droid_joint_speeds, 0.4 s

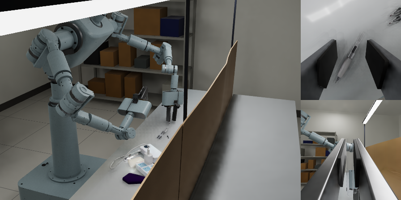R joints 5 56 -7 -79 32 -67 24, 389 -80 300, 8 88 47, 99 -10 1, 10. L joints -20 63 3 -93 -71 66 -37, 458 189 36, -1 -20 -98, -51 -84 18, 42. Camera 1001 -1676 867, -32 88 -34, 94 34 0

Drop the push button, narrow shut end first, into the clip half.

[0.00, 0.00, 0.00, 0.00, 0.00, 0.00, 0.00, 0.96, -0.02, 0.52, -0.20, 0.86, -0.69, 0.16, -0.93, 0.52]
